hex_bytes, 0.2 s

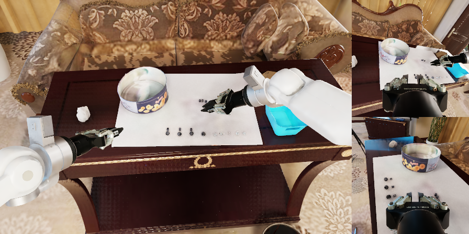R 99 699 649, -71 64 30, 33 -7 94, 16. L -164 596 473, 47 50 73, 88 -37 -31, 24. Camera 765, 0 75 66, 100 0 0

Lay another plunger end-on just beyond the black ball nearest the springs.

7E28E87D96CA9018DAD9B800800800800800800C1E
